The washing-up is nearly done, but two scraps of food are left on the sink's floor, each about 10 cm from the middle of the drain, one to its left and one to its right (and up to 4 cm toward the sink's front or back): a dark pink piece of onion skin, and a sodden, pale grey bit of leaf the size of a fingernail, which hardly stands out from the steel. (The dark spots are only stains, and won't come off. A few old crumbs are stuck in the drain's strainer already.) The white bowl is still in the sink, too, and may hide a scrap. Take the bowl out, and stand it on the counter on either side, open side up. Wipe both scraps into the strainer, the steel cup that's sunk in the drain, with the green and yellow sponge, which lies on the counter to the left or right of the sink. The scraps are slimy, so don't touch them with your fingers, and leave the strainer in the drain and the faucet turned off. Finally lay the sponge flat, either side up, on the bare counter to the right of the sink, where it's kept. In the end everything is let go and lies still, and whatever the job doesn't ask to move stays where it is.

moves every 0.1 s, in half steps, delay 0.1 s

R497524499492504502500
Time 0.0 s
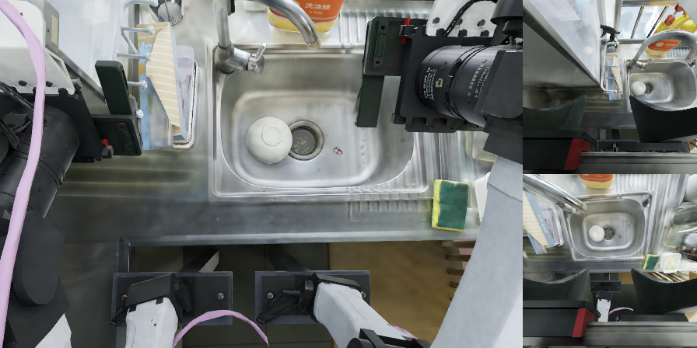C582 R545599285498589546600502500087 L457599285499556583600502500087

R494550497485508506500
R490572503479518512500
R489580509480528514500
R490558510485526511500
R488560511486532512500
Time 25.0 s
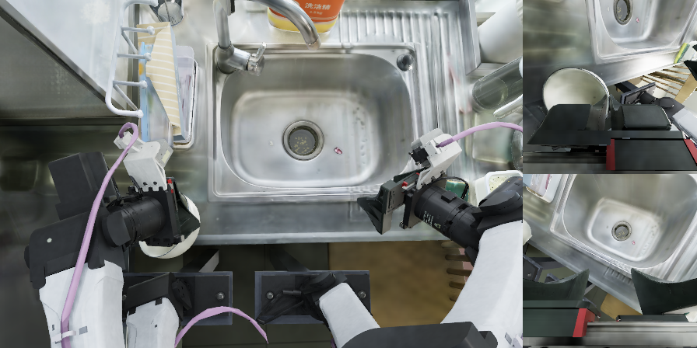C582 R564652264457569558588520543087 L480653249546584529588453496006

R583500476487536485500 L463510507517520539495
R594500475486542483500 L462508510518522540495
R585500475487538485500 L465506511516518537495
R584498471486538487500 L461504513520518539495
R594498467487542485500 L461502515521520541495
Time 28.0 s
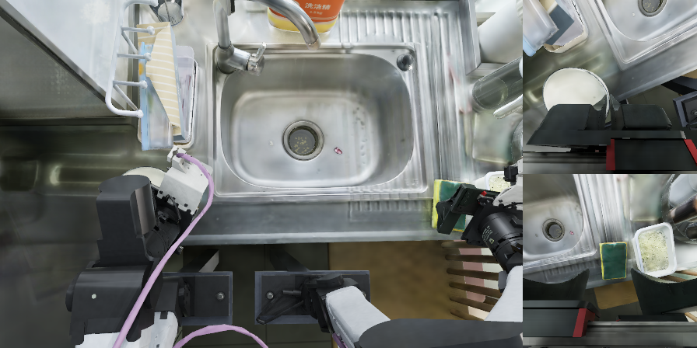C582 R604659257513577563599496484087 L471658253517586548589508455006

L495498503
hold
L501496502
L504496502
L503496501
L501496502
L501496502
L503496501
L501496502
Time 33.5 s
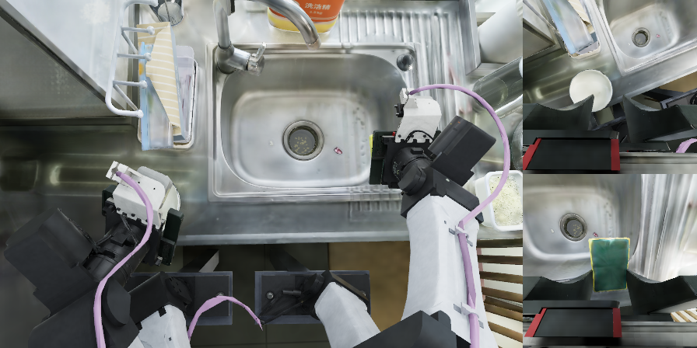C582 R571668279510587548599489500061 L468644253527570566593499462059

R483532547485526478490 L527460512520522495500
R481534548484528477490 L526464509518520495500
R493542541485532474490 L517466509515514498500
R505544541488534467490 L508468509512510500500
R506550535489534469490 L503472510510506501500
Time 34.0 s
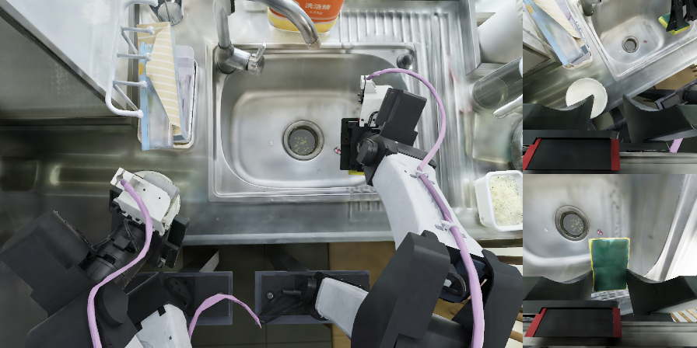C582 R564680284520592533598480496061 L472642253538564567588497453059

R508554518489532469490 L502472508508504502500
R510556510494530469490 L499474507508502502500
R510556506494526469490 L499474507508502502500
R515550498495524471490 L501480506508502502500
R522538499500524472490 L502488503
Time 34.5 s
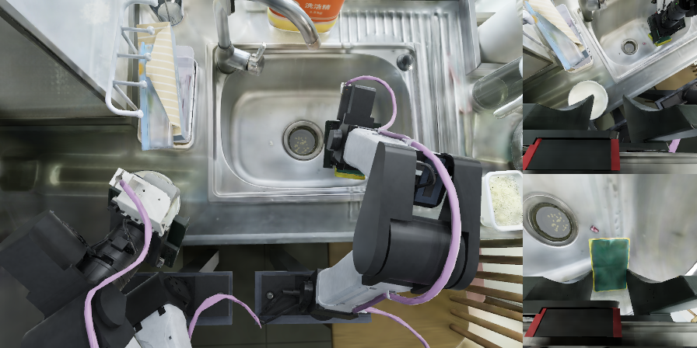C582 R562698282537592514593464488061 L472639254539562568587499451059

R525526504504522475490 L500494500
R522520506506518478490 L500494500
R517510509505512481490
R516506516509510483490
R517504522510508485490
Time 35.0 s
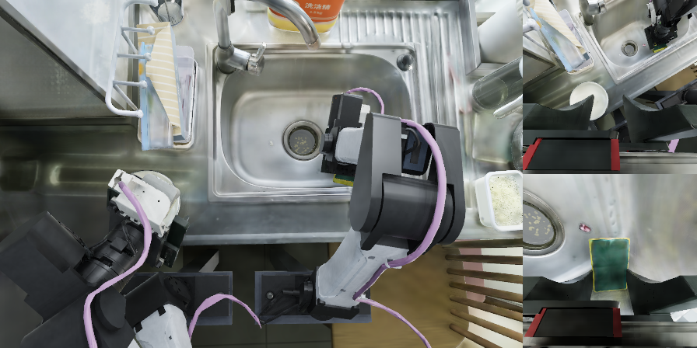C582 R565704280545589510588457480061 L473638254539562569587500451059

R520504523511506487490
R520502523511506487490
R520500523511506487490
R521500520511506487490
R523500519511506487490
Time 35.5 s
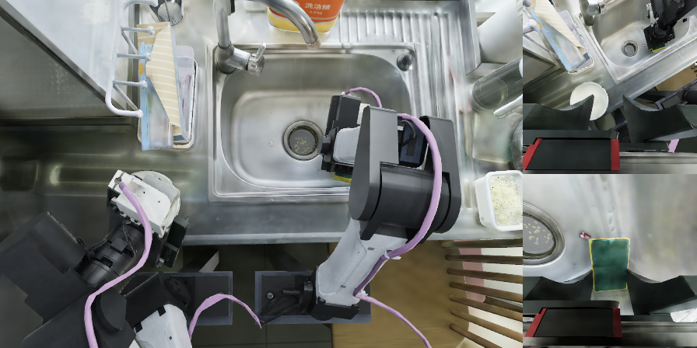C582 R566706282547587513587456478061 L473638254539561569587500451059

R520496514507506489490
R517494506503506489490
R515492506504504491490
R516492507504504491490
R515492506504504491490
R513492506504504491490
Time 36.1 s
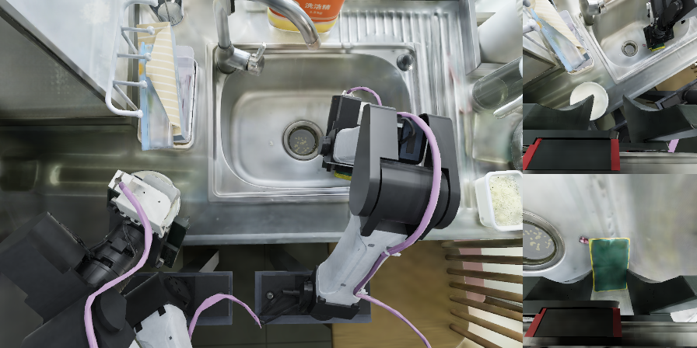C582 R567707284549586515586455476061 L473638254539561569587500451059

R512494505502504492490
R508496502502504495490
R505496504
R503498505
R500500504
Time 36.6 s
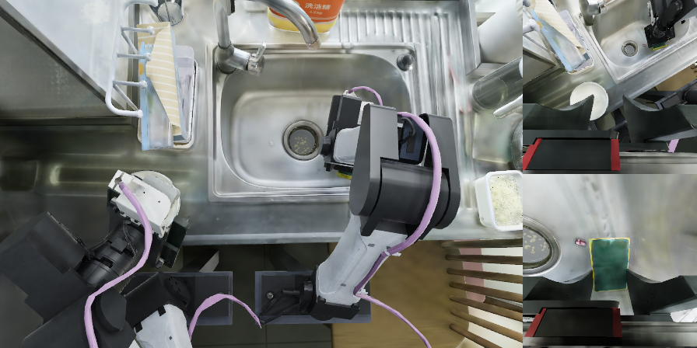C582 R569706283552584515584452475061 L473638254539561569587500451059

R498500505
R498500505
R498500505
hold
hold
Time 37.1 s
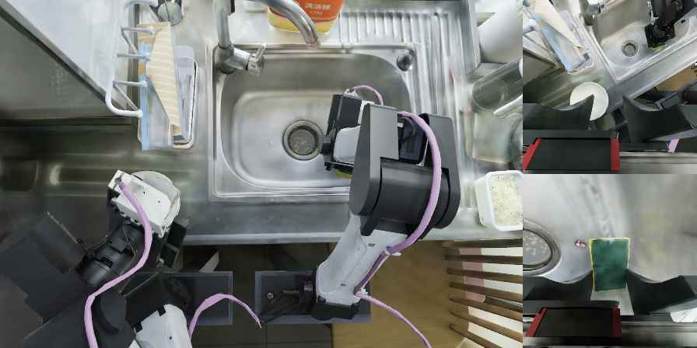C582 R569706284552584515584453474061 L473638254539561569587500451059

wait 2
R504510495496498498490
R510520490492498498490
R514528488490498494490
R516530488491496492490
R515528494493494492490
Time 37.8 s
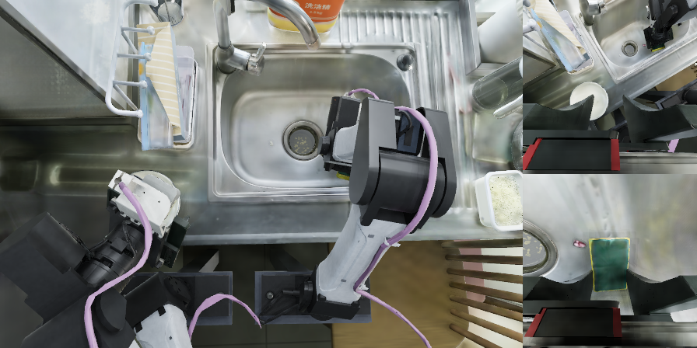C582 R570711283553584512583451475061 L473638254539561569587500451059

R512526493494494494490
R510520497495496496490
R507512496495496496490
R506510499
R505510502499498498490
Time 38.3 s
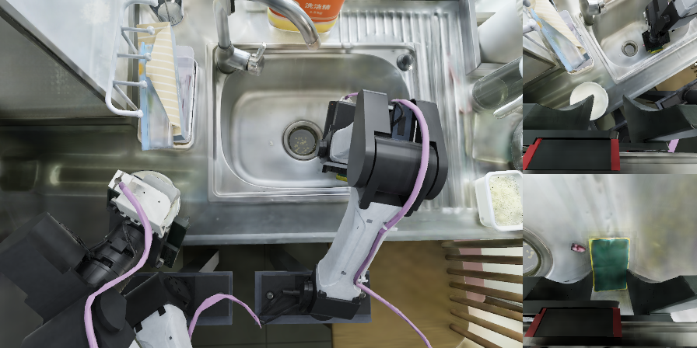C582 R571715283555583512583449477061 L473638254539561569587500451059

R505514502
R505518504502498499490
R504518502
R501514502
R500510504
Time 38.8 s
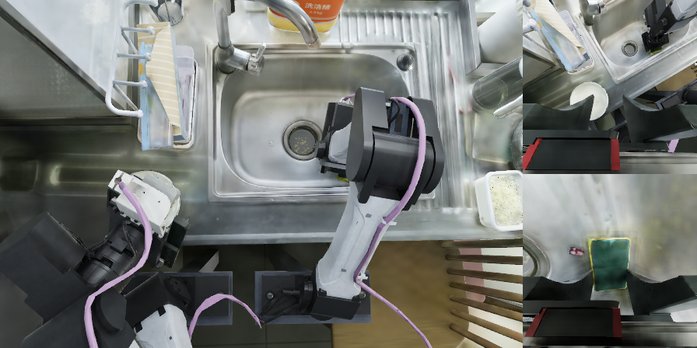C582 R572716283557581512581447476061 L473638254539561569587500451059

R498508505
R498508505
R498508505
R498508505
R498508505
R498508505
R498508505
R498508505
R498508505
R498508505
R498508505
R498514505
R498520505
R498522504
R498522504
